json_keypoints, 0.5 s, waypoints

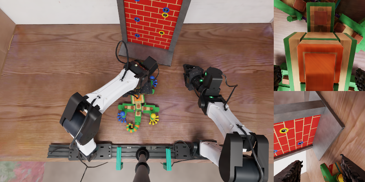R 370 -208 134, 82 31 -48, -47 -14 -87, 46. L 274 29 96, 8 2 -100, 12 -99 -1, 84. Camera 0 21 873, 34 1 -94, 0 -100 -1
{"right": {"points": [272.0, -246.2, 192.2, 385.3, -203.8, 162.9, 354.6, -213.1, 105.2]}, "left": {"points": [265.0, 27.0, 215.4, 280.7, -22.4, 95.3, 268.0, 81.0, 96.3]}}

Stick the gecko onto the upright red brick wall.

{"right": {"points": [272.0, -246.3, 192.2, 385.4, -203.9, 163.0, 354.5, -213.3, 105.0]}, "left": {"points": [267.3, 28.4, 195.0, 284.3, -23.3, 75.7, 272.2, 81.6, 75.2]}}
